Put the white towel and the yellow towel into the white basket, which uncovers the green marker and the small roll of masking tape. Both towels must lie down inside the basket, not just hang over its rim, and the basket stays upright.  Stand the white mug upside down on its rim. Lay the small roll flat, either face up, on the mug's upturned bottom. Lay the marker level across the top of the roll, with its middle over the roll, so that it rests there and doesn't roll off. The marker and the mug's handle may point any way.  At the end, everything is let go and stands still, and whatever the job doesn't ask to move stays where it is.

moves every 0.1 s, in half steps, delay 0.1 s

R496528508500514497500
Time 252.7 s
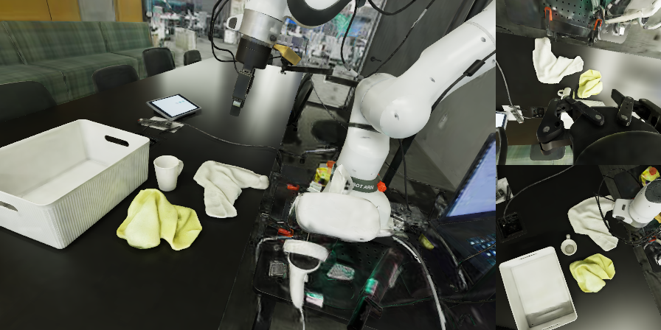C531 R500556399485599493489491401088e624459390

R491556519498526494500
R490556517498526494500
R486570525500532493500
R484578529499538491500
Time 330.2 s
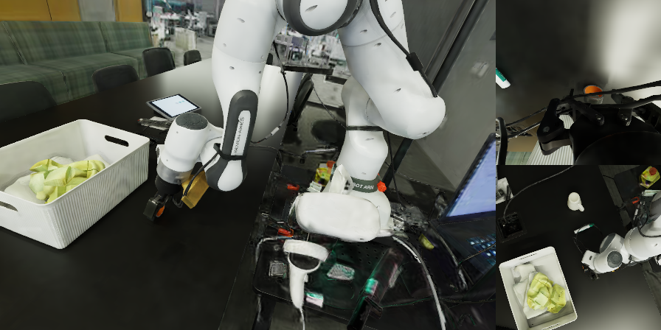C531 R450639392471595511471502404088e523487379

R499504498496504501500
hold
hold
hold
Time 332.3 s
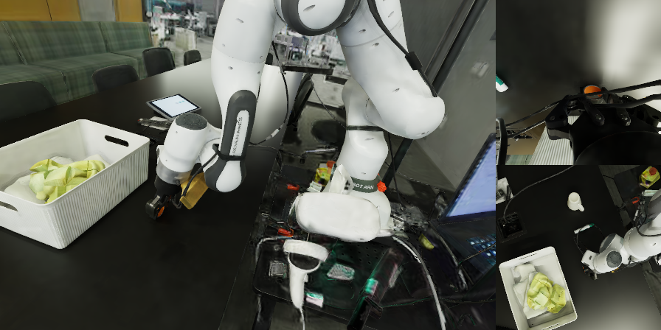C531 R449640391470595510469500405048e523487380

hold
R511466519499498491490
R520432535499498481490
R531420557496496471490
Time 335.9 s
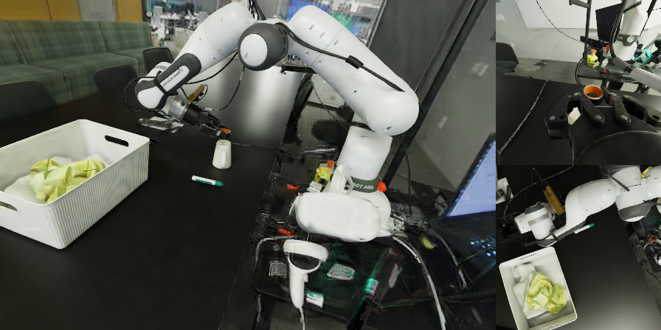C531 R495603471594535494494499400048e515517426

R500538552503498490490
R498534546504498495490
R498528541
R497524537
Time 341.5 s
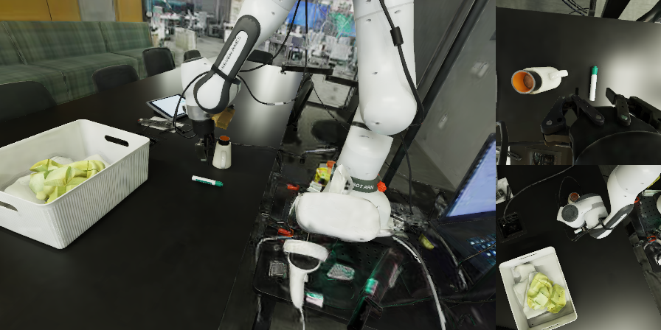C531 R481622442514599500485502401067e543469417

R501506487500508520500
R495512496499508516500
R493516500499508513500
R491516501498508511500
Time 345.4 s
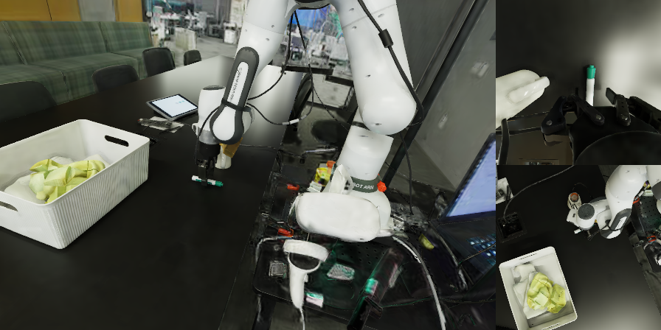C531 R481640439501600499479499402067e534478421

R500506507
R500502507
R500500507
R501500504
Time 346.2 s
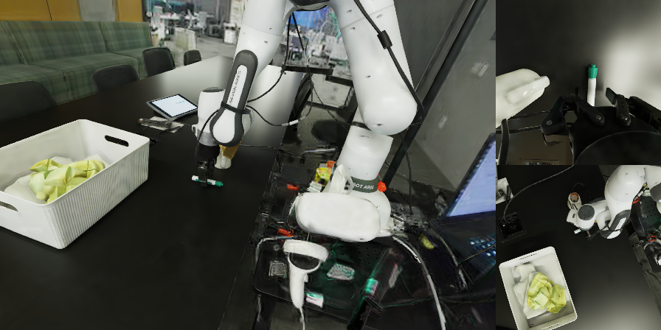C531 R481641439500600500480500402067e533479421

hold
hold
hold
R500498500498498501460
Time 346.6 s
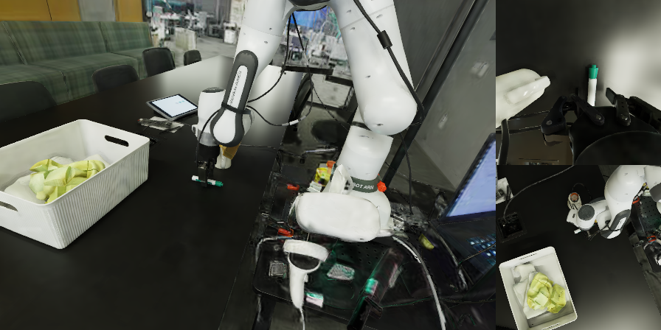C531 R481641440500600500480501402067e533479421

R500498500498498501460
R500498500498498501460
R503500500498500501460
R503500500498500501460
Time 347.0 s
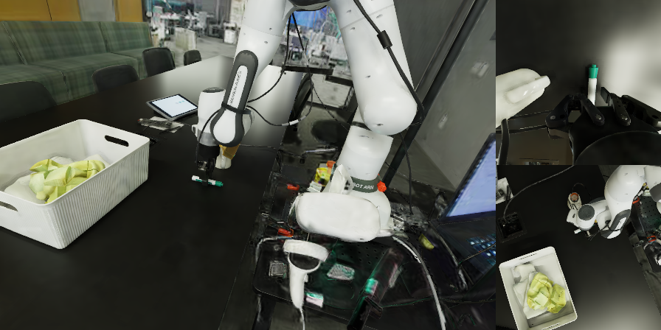C531 R481641440500600501480501402037e533479421

R503500500497500500464
R502500499497498500473
R502500496499498498482
R502500496500498500483
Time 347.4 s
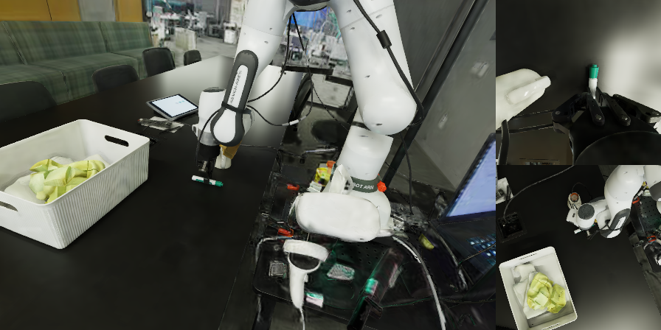C531 R481641440500600500480500402017e534479422

R502500496500498500483
R502500499500498500483
R502500499
hold
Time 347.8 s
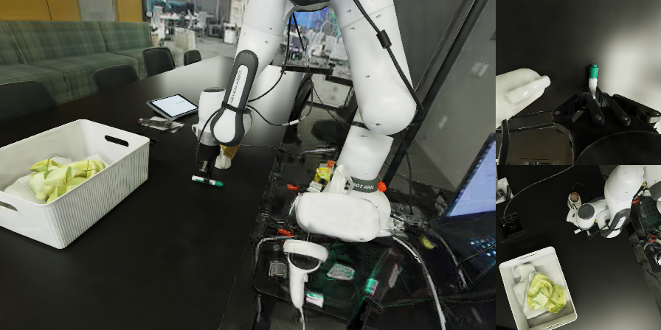C531 R481641440500600500481500402017e534478422

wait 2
R502458499
R502416499
R503372500
R506336505
R513320515
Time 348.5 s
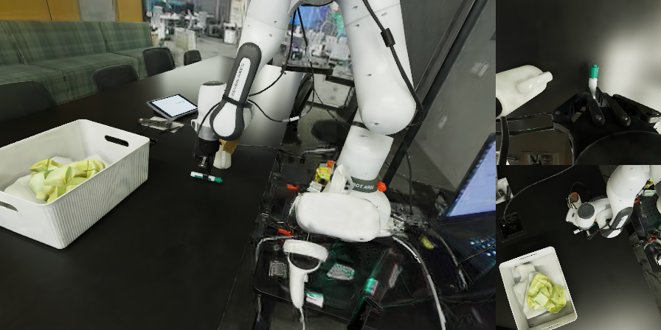C531 R479631440499600500482500402017e540472419

R518360512
R524366512
R531378532
R533376553
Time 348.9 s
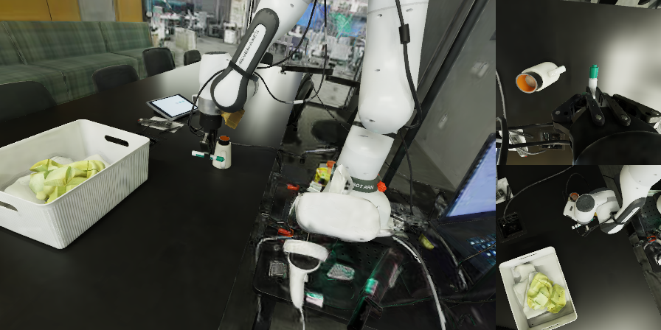C531 R480612444500600501482501402017e554462414

R534388571
R532406578
R529422578
R516448550
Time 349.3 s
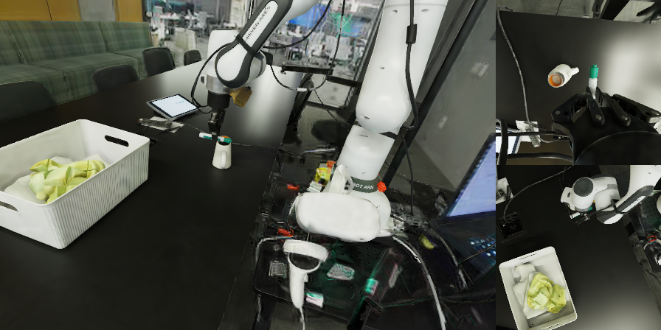C531 R486598456500600502482502402017e563457412

R513466555
R510478562
R513484579
R512506585494504499490
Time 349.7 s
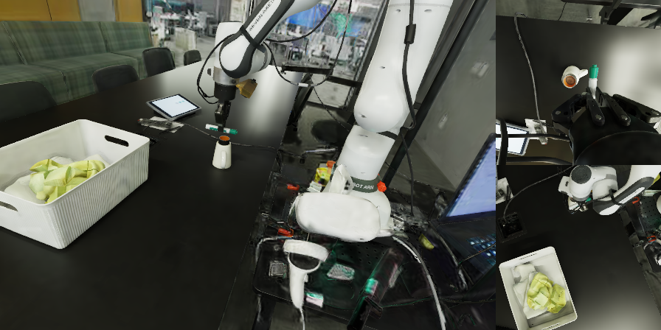C531 R490595465500600502482502402017e565457413

R508526580494504499490
R502540565494504499490
R493550545
R482548530
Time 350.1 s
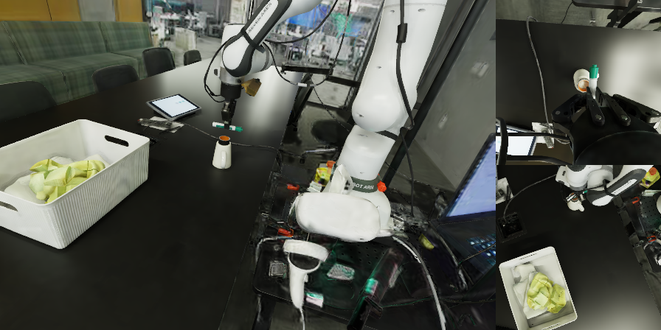C531 R494599474502600501482502402017e563458417

R477542519
R476532515
R478524514
R479518512
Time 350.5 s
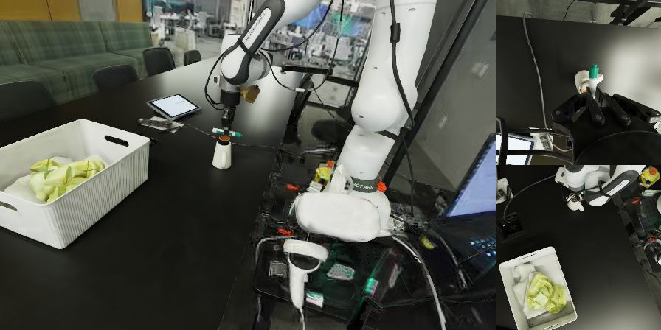C531 R494605475502600501482501402017e559461420

R481516514
R482516513
R482518513
R482516513
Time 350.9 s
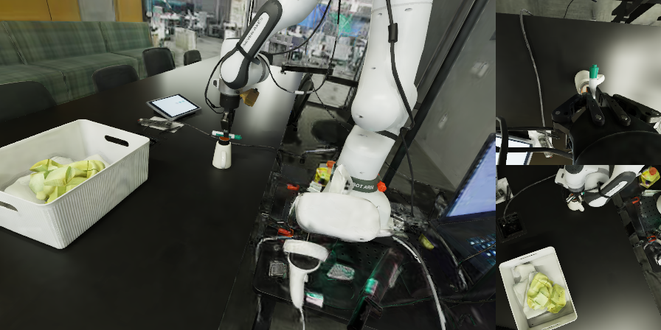C531 R494608475502600501482501402017e558462422

R482510513
R482504513
R482498513
R482498513
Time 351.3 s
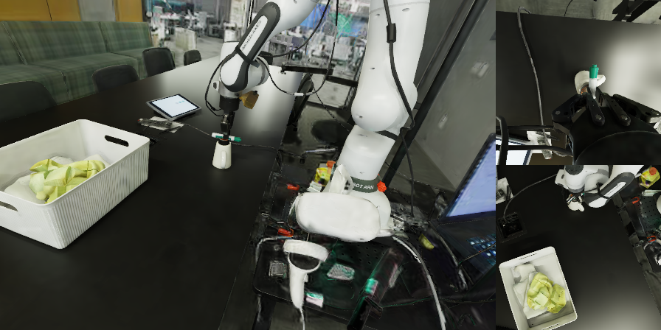C531 R493610476502600500482501402017e557463423

R485498511
R489500505
R494502502
hold
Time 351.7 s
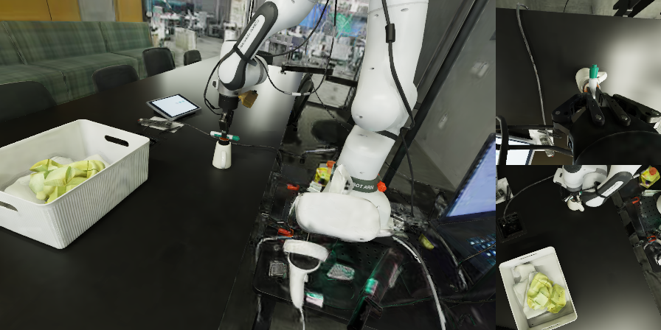C531 R492609477500600500480500402017e556463423

hold
R499498496
R499498496
R500498497
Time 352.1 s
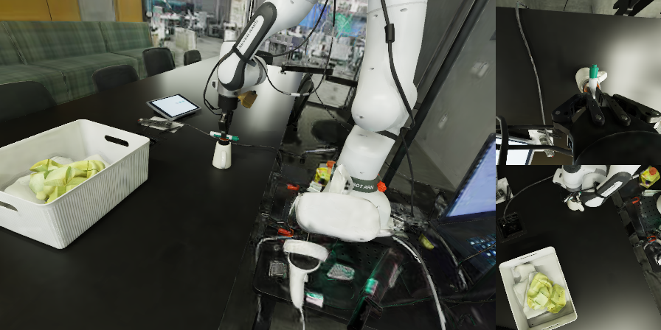C531 R491610477500600500480500402017e556464424

hold
R503498500
R503498500
R502498499
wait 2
R502498499500500500540
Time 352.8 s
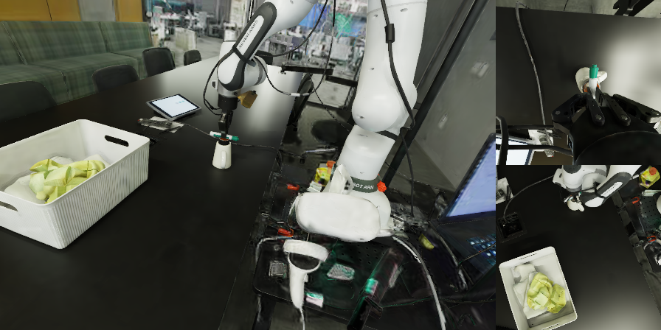C531 R491610477500600500480500402017e556464423

R502498499500500500540
R502498499500500500540
R502498499500500500540
R502498499500500500540
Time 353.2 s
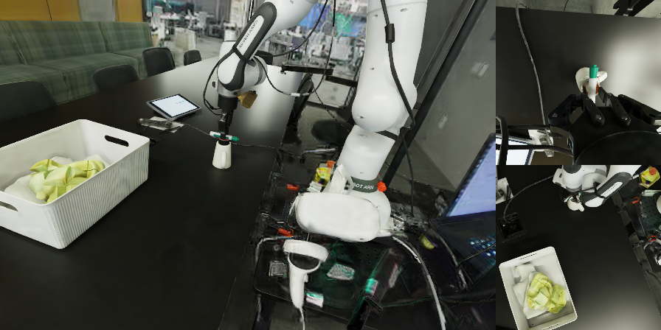C531 R491610477500600500480500402043e556464423

R502498499500500500540
R502498499500500500536
R502498499500500500527
R502498499500500500518
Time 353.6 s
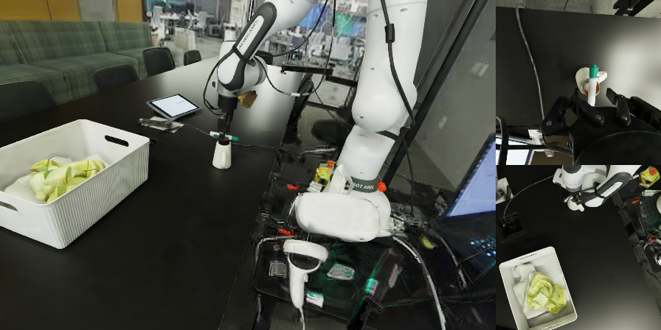C531 R491610477500600500480500402078e556464423

R502498499500500500510
hold
hold
R502498496
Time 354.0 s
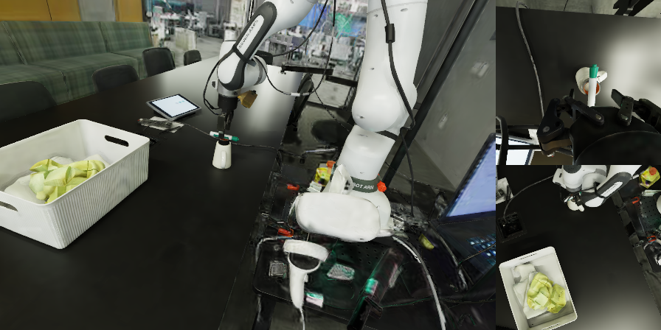C531 R491609477500600500480500402088e557463423

R502500496
R503500498
R503500498
R503500498
hold
R502464499
R502428499
R500392500
R498370501
R498364501
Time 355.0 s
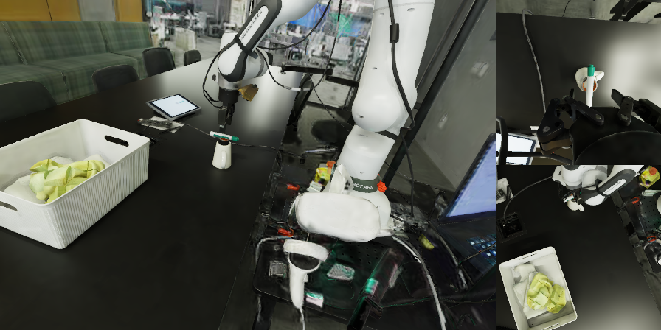C531 R492598477501600499480500402088e562460418

R498368501
R497410502
R495450504
R494484505
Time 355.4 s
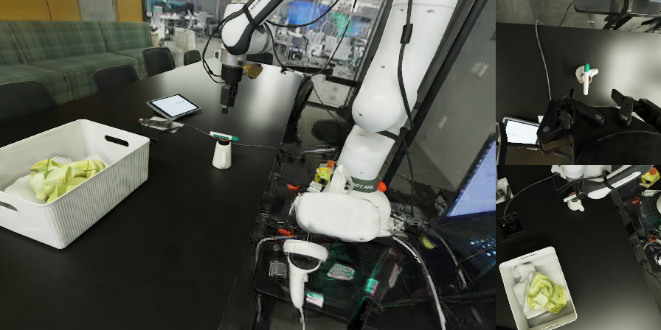C531 R492581476500600500480500402088e570455412

R492504506
R493510507
R491510509
R491508509
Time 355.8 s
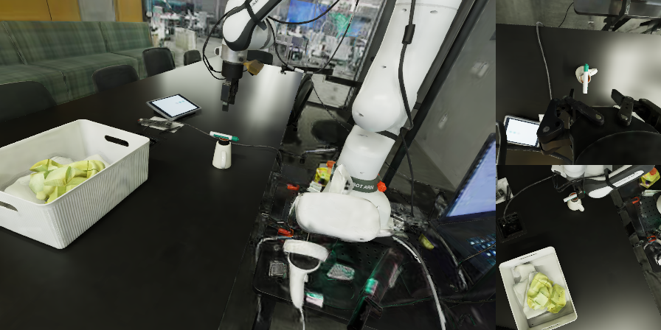C531 R492581476500600500481500402088e571455411

R491506509
R490504510
R491500509
R495500506
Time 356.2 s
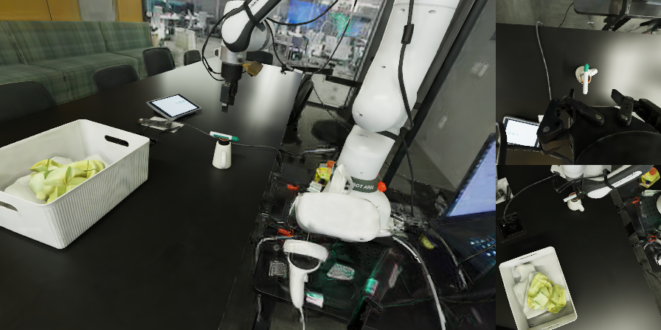C531 R492582477500600500481500402088e570455412

R498498504
hold
hold
hold
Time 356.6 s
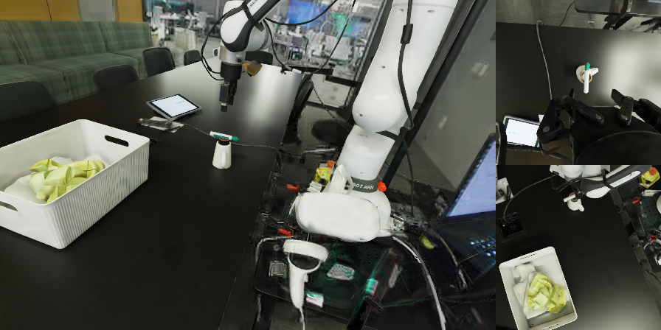C531 R491582477500600500480500402088e570455412

hold
hold
hold
hold
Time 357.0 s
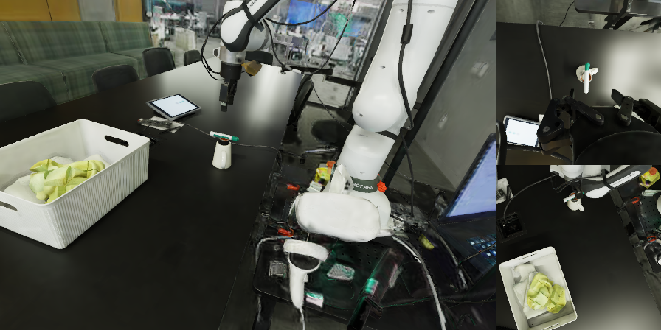C531 R491582477500600500480500402088e570455412

hold
hold
hold
hold
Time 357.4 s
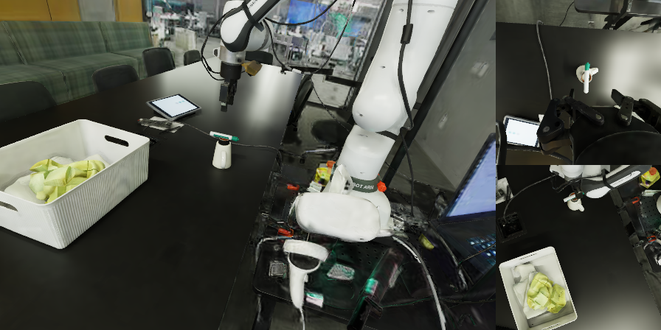C531 R491582477500600500480500402088e570455412

hold
hold
hold
hold
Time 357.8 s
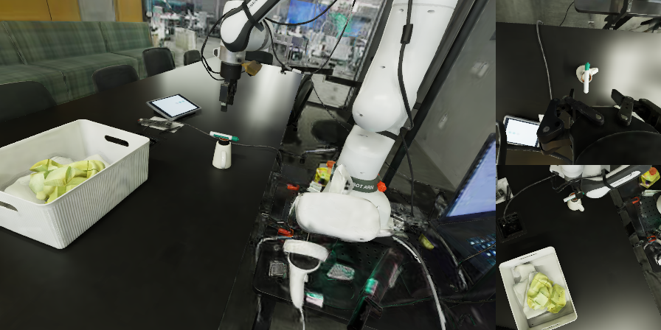C531 R491582477500600500480500402088e570455412

done
